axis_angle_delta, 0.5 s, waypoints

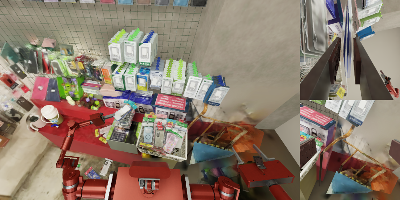R 182 -487 548, 93 -2 -37, 10 -95 29, 94. L 533 320 282, 39 -92 3, -20 -6 98, 13. Camera -79 6 1198, 66 1 -75, 3 -100 2

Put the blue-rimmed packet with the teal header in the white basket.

right position: 0.0 0.0 0.0
left position: -7.3 -12.2 3.9; rotation: 0.38 -0.74 -0.55 32.7; gripper: 0.0
